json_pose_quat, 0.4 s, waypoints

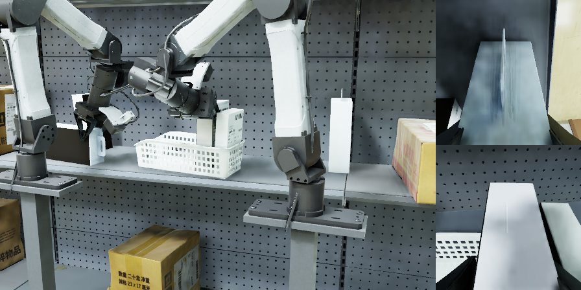R 226 -25 159, 92 -10 -37, -9 -100 4, 51. L 224 313 79, 3 36 -93, -99 14 2, 48. Camera -785 -437 305, 92 35 -21, 35 -94 0
{"right": {"position": [0.226, -0.025, 0.159], "rotation": [0.041, 0.827, -0.025, 0.560], "gripper": 0.051}, "left": {"position": [0.224, 0.313, 0.079], "rotation": [0.132, -0.643, 0.744, 0.125], "gripper": 0.048}}

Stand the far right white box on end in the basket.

{"right": {"position": [0.202, -0.027, 0.158], "rotation": [0.042, 0.829, -0.028, 0.557]}, "left": {"position": [0.223, 0.290, 0.130], "rotation": [0.213, -0.760, 0.614, 0.023], "gripper": 0.042}}
